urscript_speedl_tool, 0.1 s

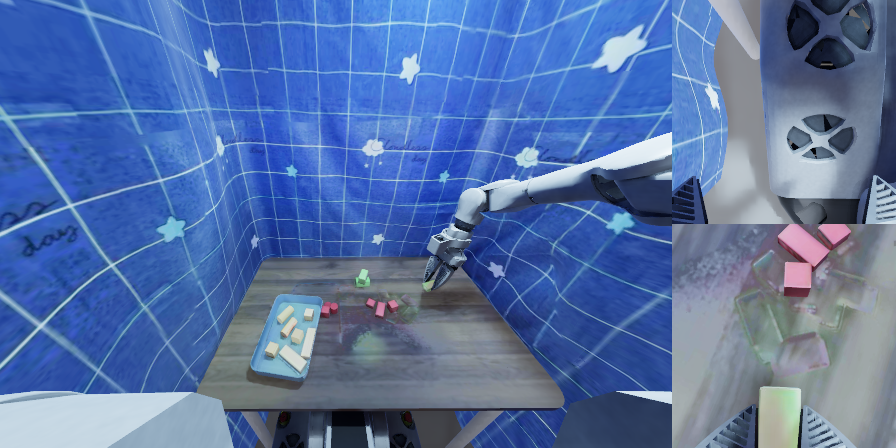R 351 548 508, -23 97 -7, -34 -1 94, 29. L -218 931 34, -2 100 7, 100 2 0, 119. Base. Camera 648, -1 49 87, 100 1 0

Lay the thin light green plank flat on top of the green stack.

speedl(in_tool([0.118, 0.178, 0.004, -0.27, 0.12, 0.34]), a=5) # right
rq_move(217) # right
speedl(in_tool([0.000, 0.000, 0.000, 0.00, 0.00, 0.00]), a=5) # left
rq_move(2) # left
set_base([0.000, 0.000, 0.00])
